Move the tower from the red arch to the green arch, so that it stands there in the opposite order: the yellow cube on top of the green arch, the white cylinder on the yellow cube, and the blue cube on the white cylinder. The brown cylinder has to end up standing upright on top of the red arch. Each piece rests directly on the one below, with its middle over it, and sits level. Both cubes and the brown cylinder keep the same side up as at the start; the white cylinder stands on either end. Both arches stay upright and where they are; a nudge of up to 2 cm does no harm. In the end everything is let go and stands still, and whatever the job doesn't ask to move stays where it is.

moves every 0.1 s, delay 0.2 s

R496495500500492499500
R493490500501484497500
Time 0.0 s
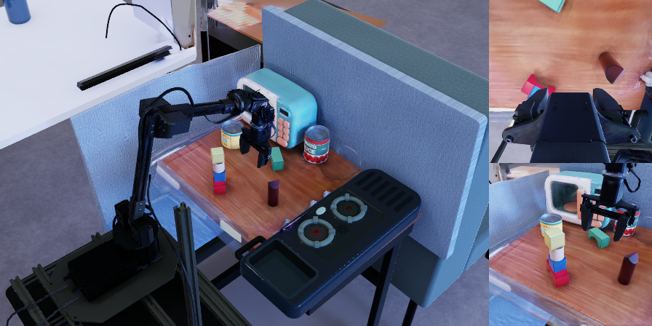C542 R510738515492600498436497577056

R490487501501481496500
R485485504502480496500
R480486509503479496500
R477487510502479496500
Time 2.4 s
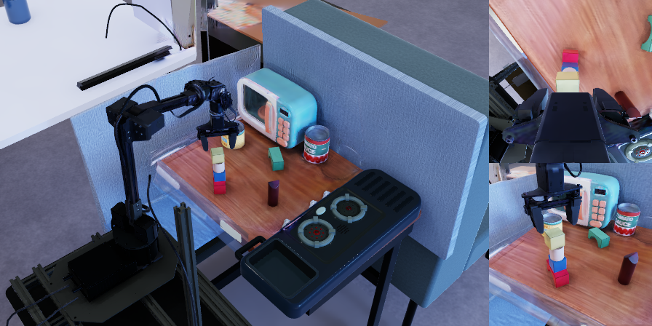C542 R489733520499600499401499484056

R499500502
hold
hold
hold
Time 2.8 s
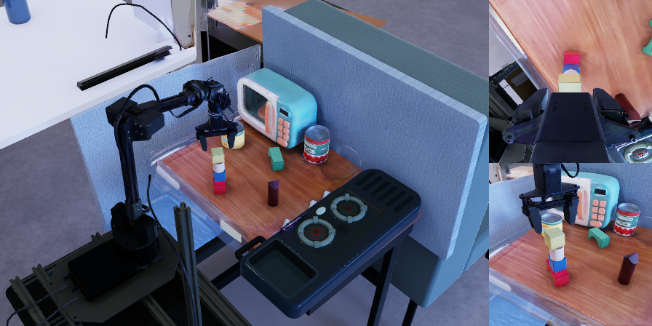C542 R488733521500600499402500482056

hold
R500509500500501500500
R500519499500502501500
R500520498
R500519498
R500514499
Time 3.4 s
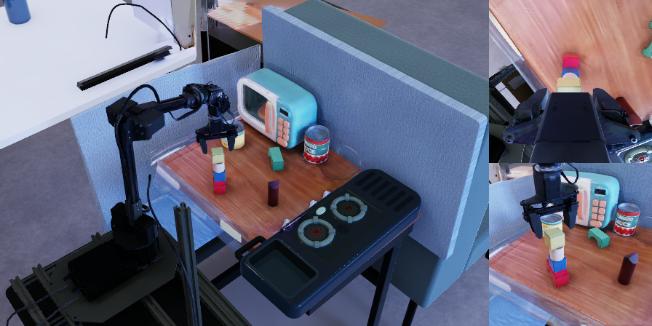C542 R488737521501600501402501482056

R500510498
R501505499499501500460
R501503499499501500460
R501501500500501500460
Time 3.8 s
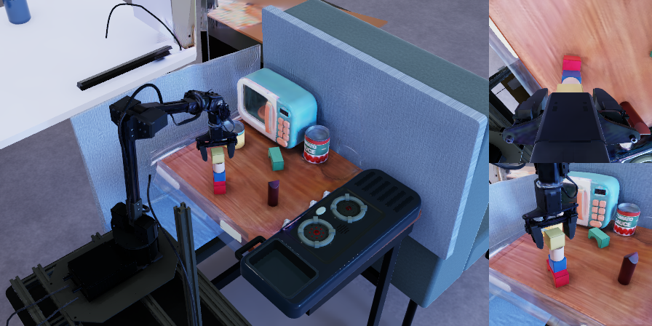C542 R488741521501600500402501482049

R501501500500501501471
R500501500500501501471
R501500500500501500471
R502490502
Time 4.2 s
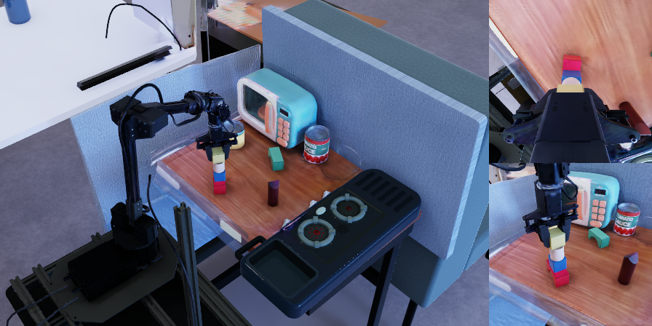C542 R488742521501600500402501482030

R504480504
R503480501
R500485499
R500491498
R500493499
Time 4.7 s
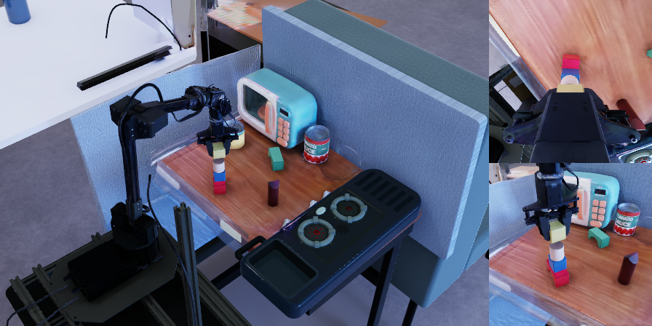C542 R488738521500600499402499482030

R500496499
R500496499
R500496499
R500496499
R501497499
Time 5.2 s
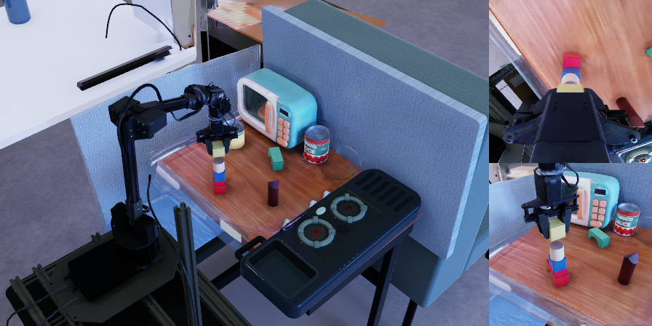C542 R488737521500600499402499482030

hold
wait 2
R514503505
R527506511
R522508508
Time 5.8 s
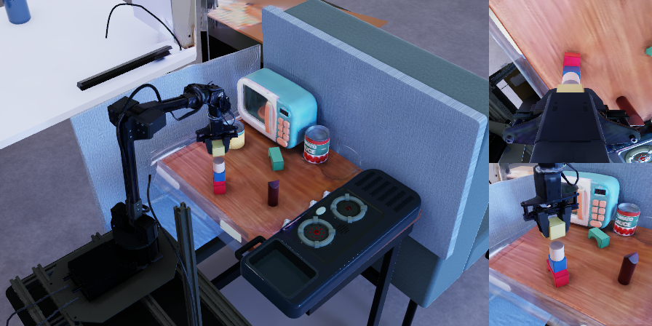C542 R488736522500600500402500481030

R525512505498503502490
R533512509499503501490
R538514511499503501490
R528513504498503501490
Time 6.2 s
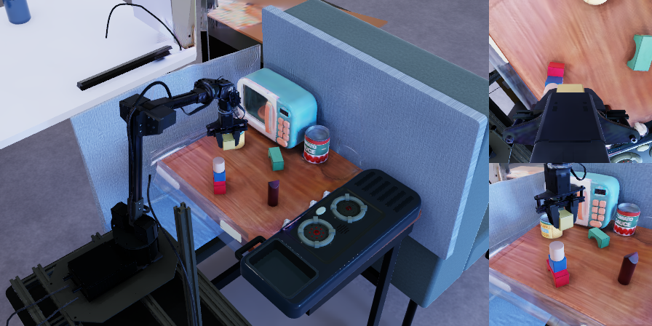C542 R496737528501600501402501478030

R527514504499504501490
R532516508499503501490
R537519509499503501490
R528517503499503502490
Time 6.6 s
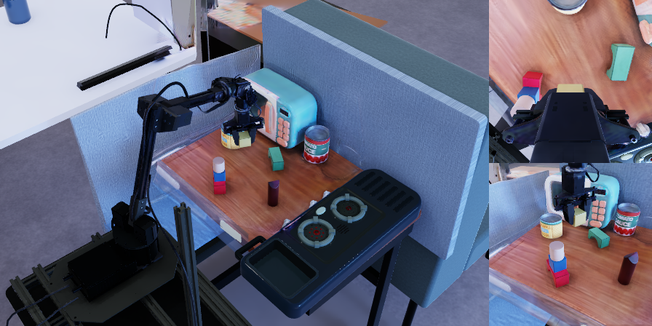C542 R506740534502600500402502479030

R528518502499503502490
R531521506499503501490
R533525506499503501490
R523520500499503502490
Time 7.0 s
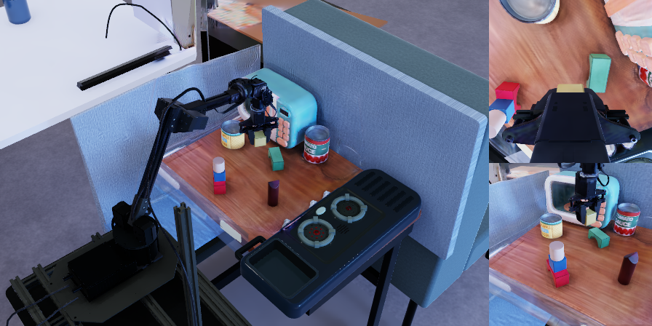C542 R515745540502600500402502479030

R519520496499503501490
R517520497
R516520497
R511519493
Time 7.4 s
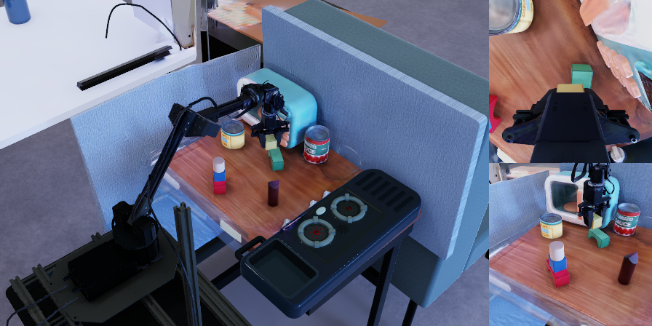C542 R522752544501600500402501479030

R507515490
R506512489
R507510490
R508509491
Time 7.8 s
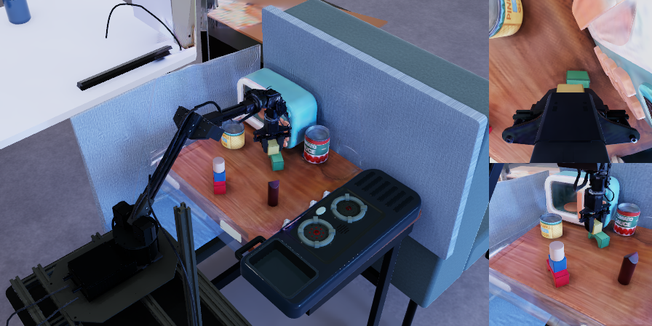C542 R523756545501600499402501479030

R509503492500502500527
R510497493500502500527
R510499493500503501523
R509502492499503501505
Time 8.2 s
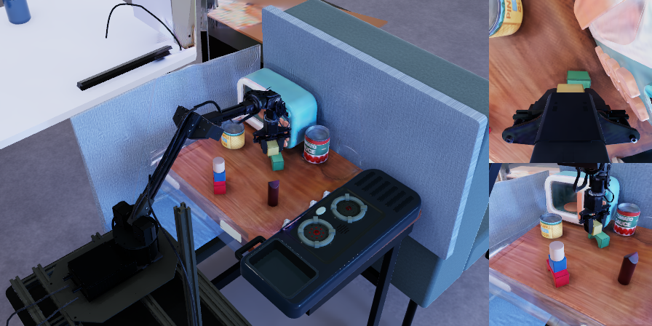C542 R523757545501600500402501479042

R508504491
R507505491
R508504491
R508504491
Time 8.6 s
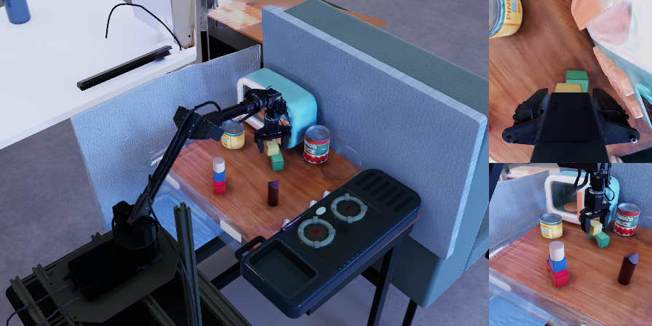C542 R523756545501600499402501479056

R506504493
R503502496
hold
hold
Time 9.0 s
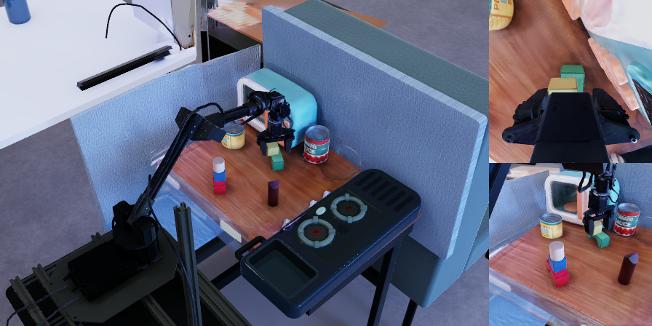C542 R525757543501600499402500481056

hold
R493497507
R487495513
R487495514
R490499512
R488505512
R488505512501497500460
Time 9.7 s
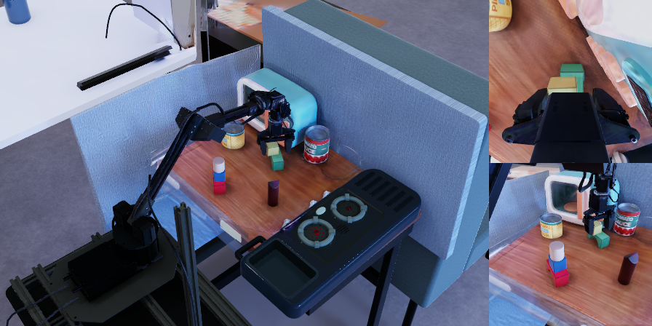C542 R525756543500600499401500484056

R489503512501497500460
R489500512501497499460
R489500512501497499471
R489501512501497500471
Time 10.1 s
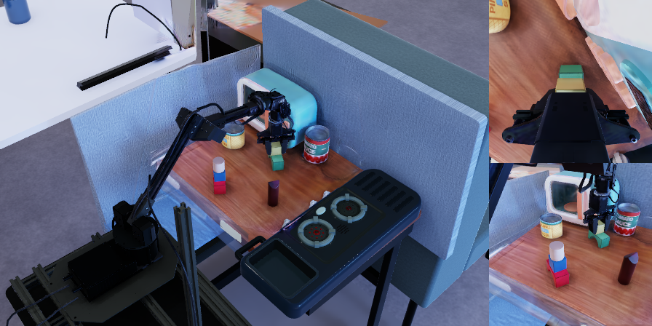C542 R525757543500600499401500485030

R489501512500497500471
R491493510
R494486506
R498486501
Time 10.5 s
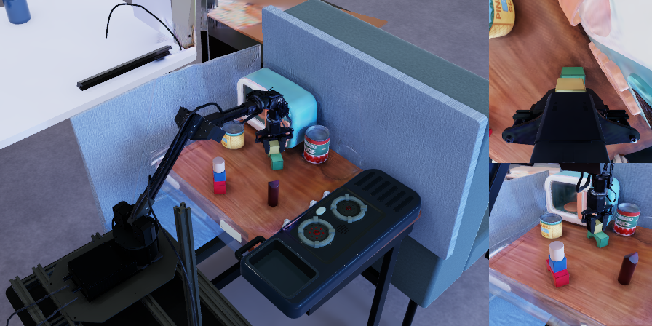C542 R524757545501600499401500484030

R503486499
R502490499
R502494499
R502495499
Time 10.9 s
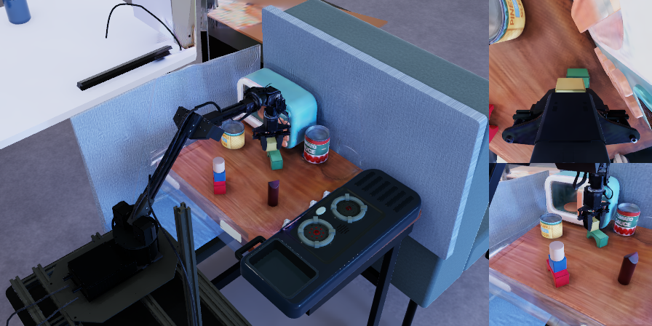C542 R522755545499600498402499482030

R502495499
R502495498
R501496498
R501496499
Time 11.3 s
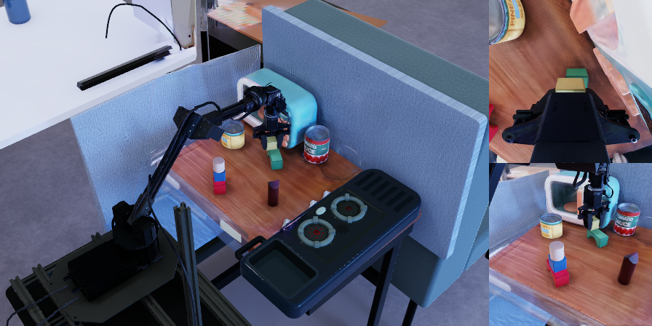C542 R522754545500600498402499482030

R501497499
R501498499
hold
hold
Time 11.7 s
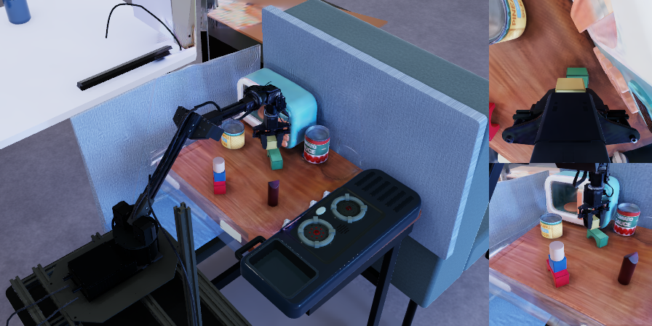C542 R522754545500600498402499482030

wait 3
R506503492
R510505486
R511504486
R513505484
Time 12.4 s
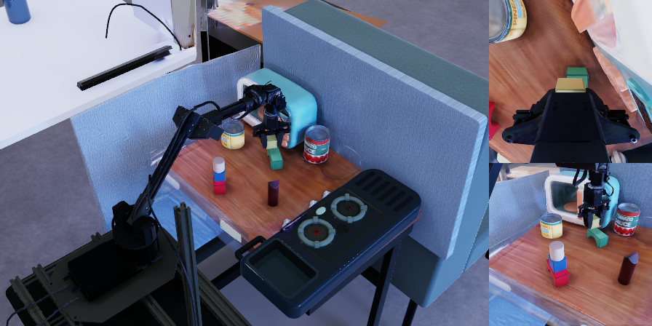C542 R522753545500600498402499481030

R515504484
R515504485
R513503487
R508503492
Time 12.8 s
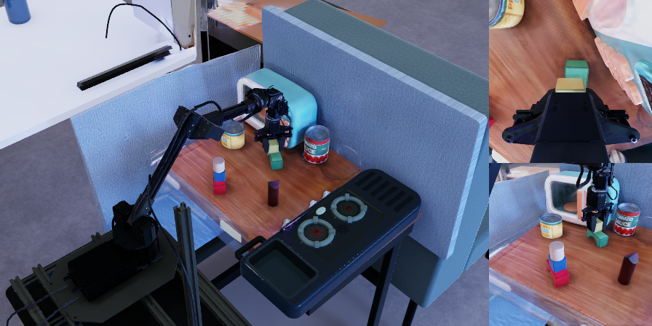C542 R524755542499600498402499479030

R505504496
R503505499
R503504499
R504503498
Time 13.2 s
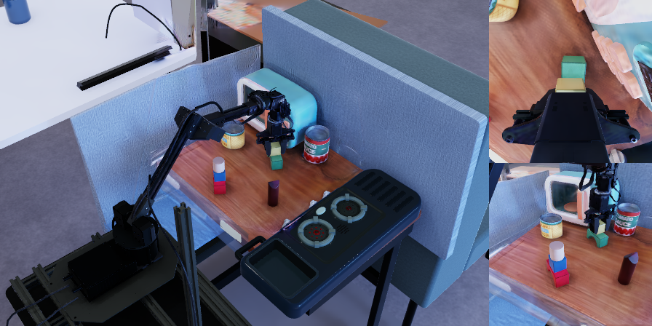C542 R525755541499600498402499480030

R504502498
R503503498
R503503498
R504503498
R503502497
R502502498
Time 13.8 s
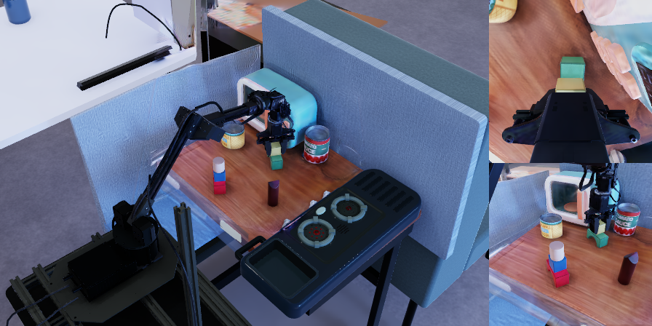C542 R525755541500600498402500480030

R502501498
R502501498
hold
hold
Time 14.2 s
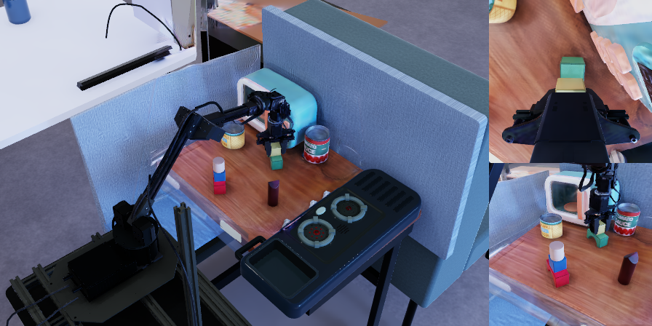C542 R525756541500600499402500480030

R502499499
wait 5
R500504500500499500490
R501506501500498500490
R502503502
R502500502
R502499501500499500527
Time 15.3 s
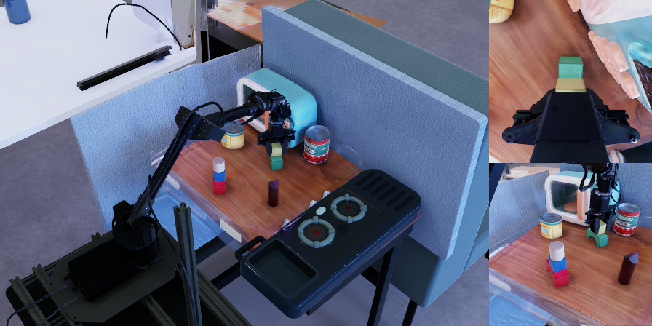C542 R525756541500600499402500481030

R500500500500499500527
R500501499500499501522
R499501499500499501505
hold
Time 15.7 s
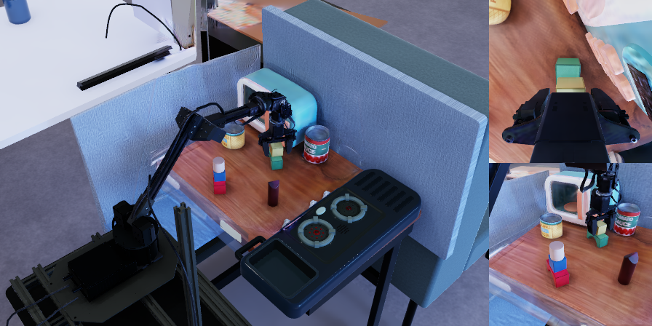C542 R526756542501600500402501480053

hold
hold
R500479501
R501459500
R488463498
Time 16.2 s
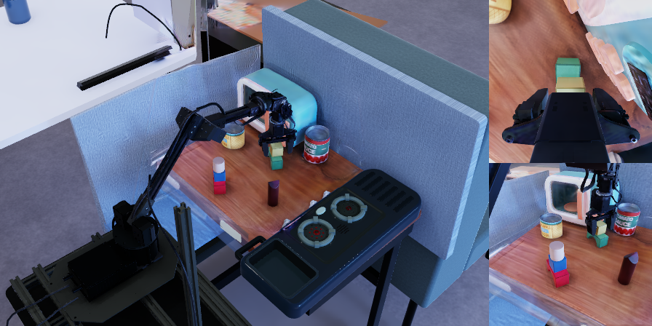C542 R526756541500600499402500480056

R476471494501502498500
R468478492
R476485499501500499500
R475488498501500499500
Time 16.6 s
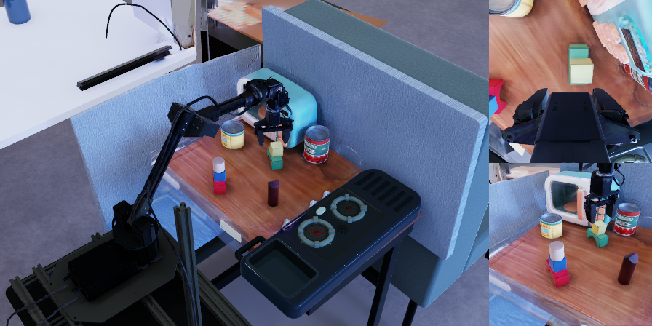C542 R522744537499600498401499483056

R466490495
R460488493501499499500
R468488500
R468492498501497499500
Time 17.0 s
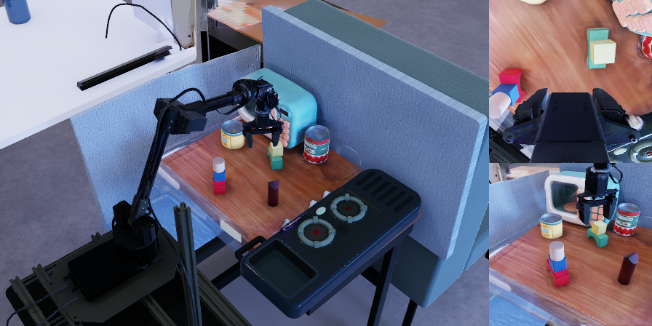C542 R514740531498600498401498489056

R463496494500499499500
R461494492
R470494498502497499500
R474497499501498499500
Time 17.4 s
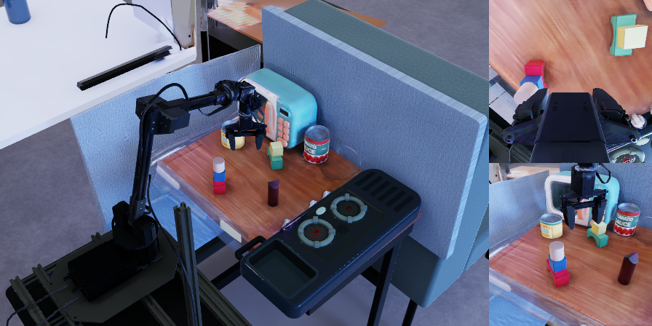C542 R504738526498600498400498492056

R474500498
R475501499501498499500
R479500501
R482500501501497499500
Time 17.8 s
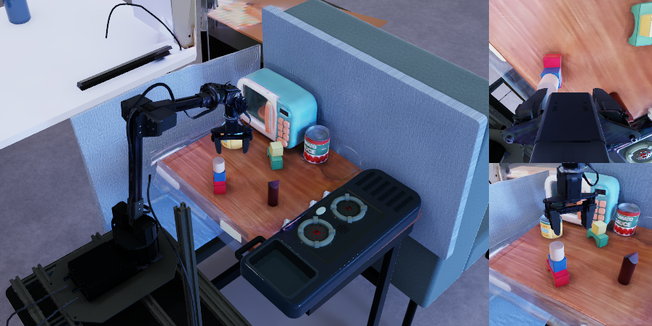C542 R496737522498600499400498494056

R484502502500497499500
R487503503
R488505503
R489505503500498499500
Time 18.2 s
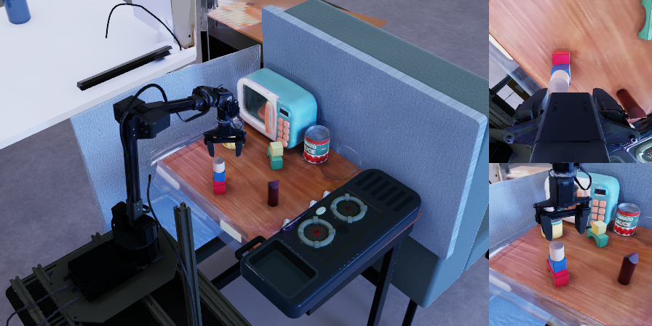C542 R492738520499600499400499496056

R488505503
R489504503500497499500
R491502505501496499500
R492500505501496499500
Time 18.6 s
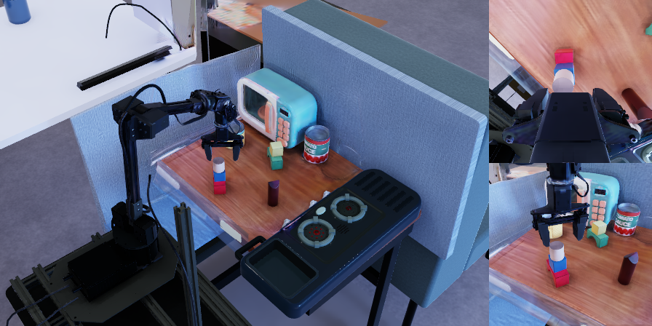C542 R491740518498600499400498498056

R492500505500496499500
R492499506500496499500
R492500506500496499500
R492500506500496499500
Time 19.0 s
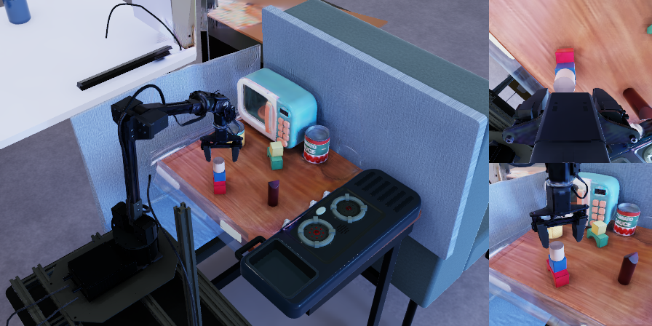C542 R490740518499600499400499498056

R495499504
R497500503
R498500501
hold
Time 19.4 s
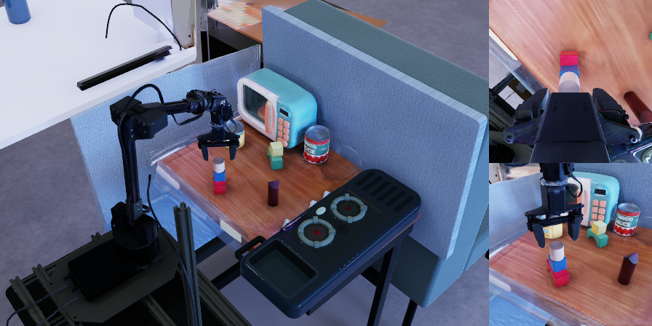C542 R489740519499600499400499495056

hold
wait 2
R500511499
R499522499500499500500
R499523498
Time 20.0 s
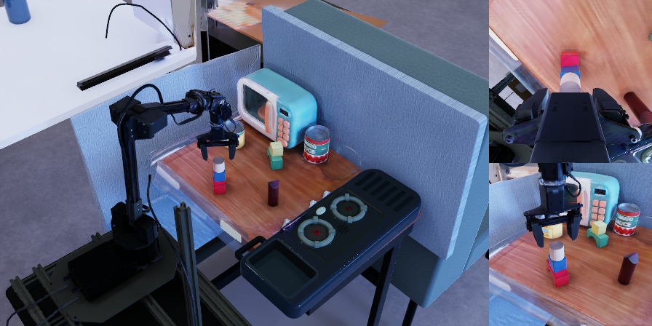C542 R488741520500600500400500494056

R500519498
R500514498
R500510499
R501506499500500501460
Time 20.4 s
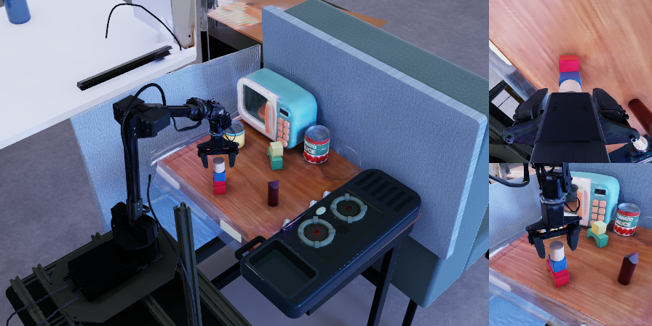C542 R488747519501600501400501494056

R501504499500500501460
R501502499499499500460
R501502499499500500473
R500502499500500501473
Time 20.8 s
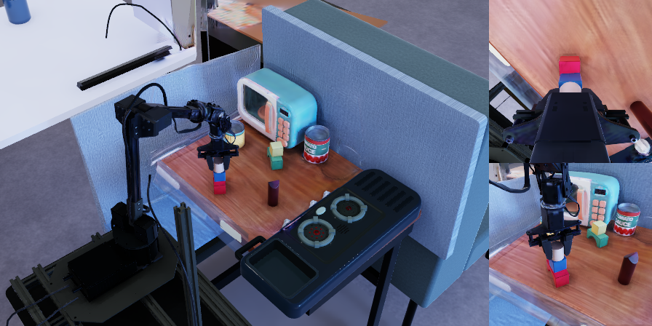C542 R488749519501600501400501494028

R501502499500500501473
R503490502
R505479505
R504479502
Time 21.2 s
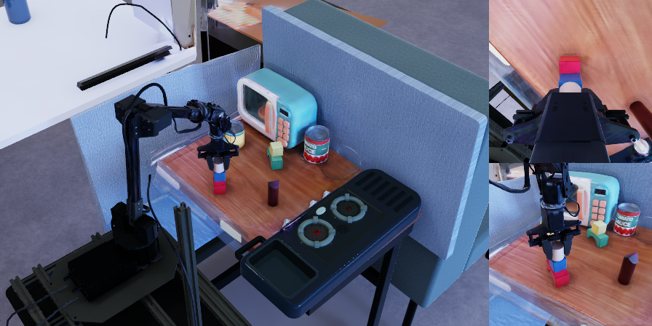C542 R488749519501600500400501493028

R501484499
R500490498
R502493499
R501495499
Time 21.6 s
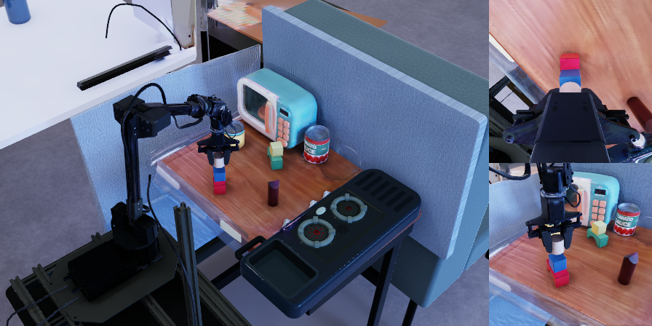C542 R488744520499600499400499493028

R501496499
R501496499
R501496499
R501497499
R502498499
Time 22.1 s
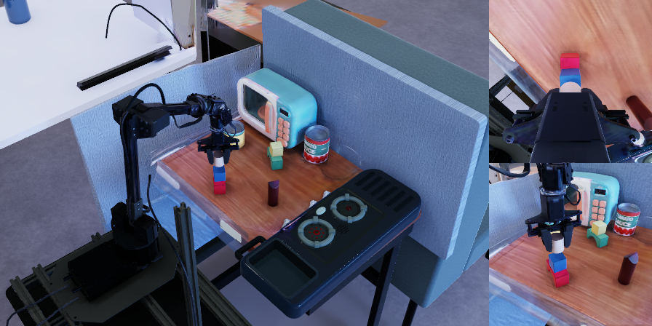C542 R488744519499600499400499493028

R502499500
hold
hold
hold
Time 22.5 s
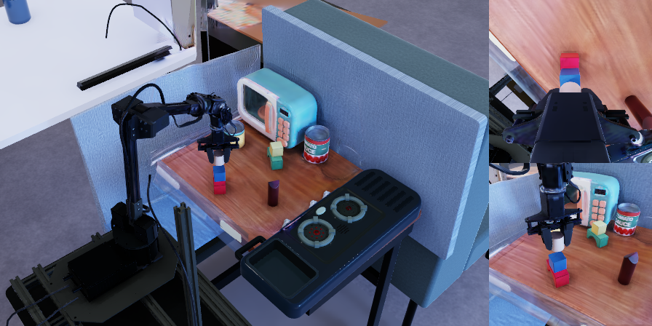C542 R489743520500600499400500493028

R514501505500499500490
R528502510
R523503506
R525504505498503501490
R530500511
R536500514
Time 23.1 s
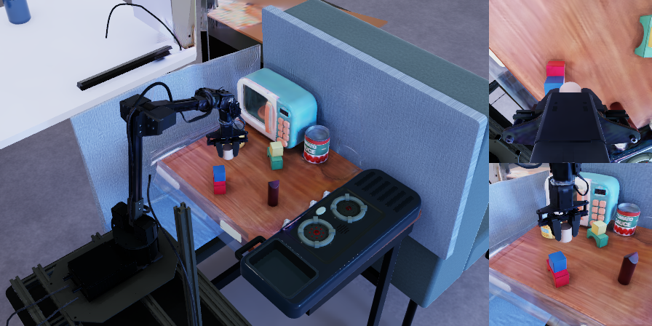C542 R495742524501600500401501489028

R525502506499503501490
R525503506
R531503510
R537504513
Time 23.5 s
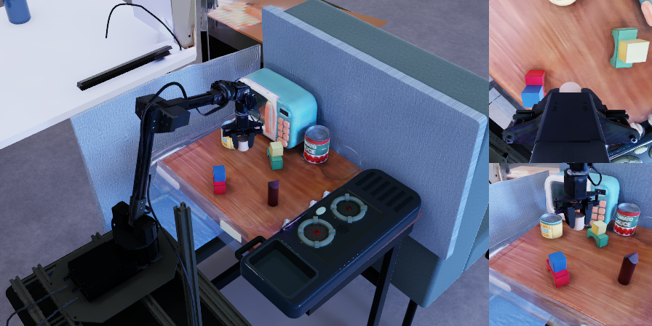C542 R504740531501600500401501489028

R525507505499503501490
R526509506
R529509508
R530511508
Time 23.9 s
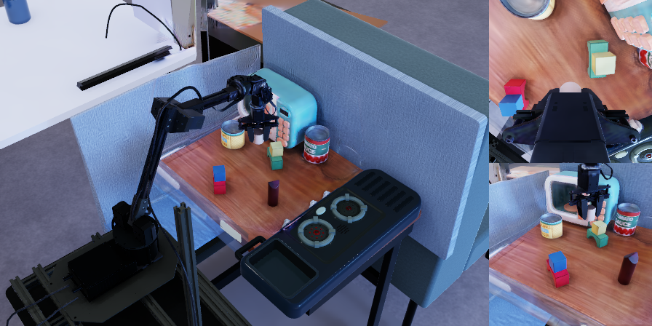C542 R514740537501600500401501489028

R523512503
R518514500
R514515499
R511516497
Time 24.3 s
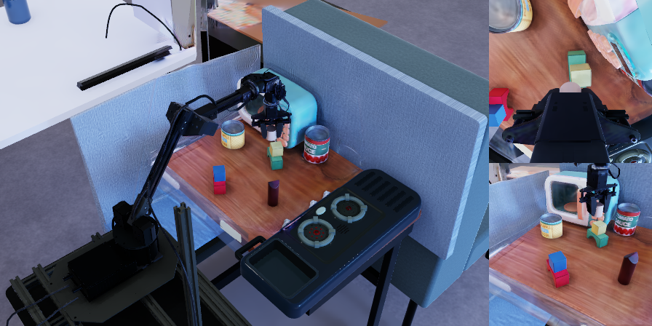C542 R522742542502600500401502490028

R510512496
R509510496
R508507496
R505508495
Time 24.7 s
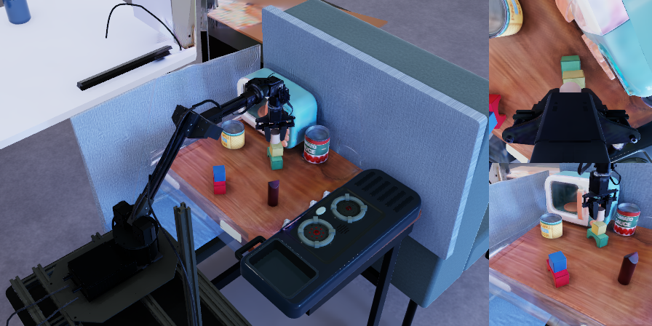C542 R525746543501600499401501490028

R502508496
R501510497
R502508498
R503506497
